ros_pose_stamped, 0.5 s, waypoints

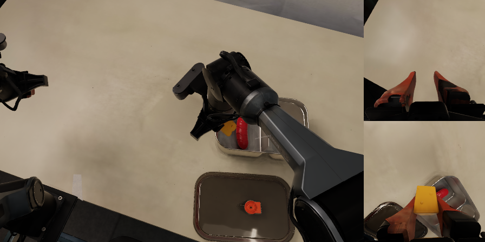R 304 -19 105, 16 -1 -99, 90 -41 14, 33. L 205 404 154, 35 19 -92, 46 -89 -1, 38. Camera -9 -38 720, 41 14 -90, 32 -95 0
right_pose: {position: {x: 0.3035, y: -0.0190, z: 0.1049}, orientation: {x: 0.837, y: 0.542, z: 0.064, w: 0.044}}
right_gripper: {position: 0.0327}
left_pose: {position: {x: 0.2053, y: 0.4043, z: 0.1536}, orientation: {x: -0.951, y: -0.232, z: -0.198, w: 0.052}}
left_gripper: {position: 0.0377}

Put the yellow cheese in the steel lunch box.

right_pose: {position: {x: 0.3466, y: -0.1335, z: 0.1084}, orientation: {x: 0.970, y: 0.241, z: 0.033, w: 0.010}}
right_gripper: {position: 0.0000}
left_pose: {position: {x: 0.2054, y: 0.4044, z: 0.1538}, orientation: {x: -0.951, y: -0.232, z: -0.198, w: 0.052}}
left_gripper: {position: 0.0386}
